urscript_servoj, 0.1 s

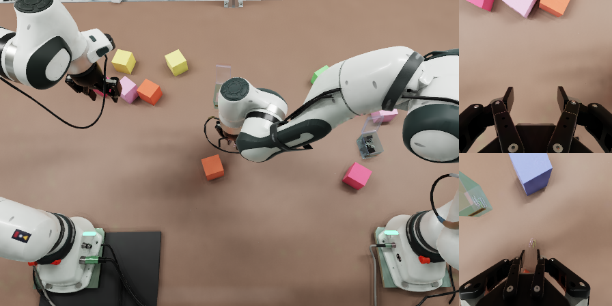R joints 42 33 18 -111 -16 143 104, 312 11 42, 0 0 -100, -55 -83 0, 32. L joints -19 -22 -1 -148 0 126 -14, 380 391 241, 0 0 -100, -12 -99 0, 63. Camera -95 17 1036, 35 1 -94, 0 -100 -1
servoj([0.7304, 0.5815, 0.3171, -1.9379, -0.2878, 2.4913, 1.8151]) # right
rq_move(163) # right
servoj([-0.3374, -0.3859, -0.0220, -2.5915, 0.0026, 2.2078, -0.2456]) # left
rq_move(74) # left

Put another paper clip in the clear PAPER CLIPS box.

servoj([0.7283, 0.5856, 0.3180, -1.9382, -0.2852, 2.4931, 1.8113]) # right
rq_move(164) # right
rq_move(76) # left
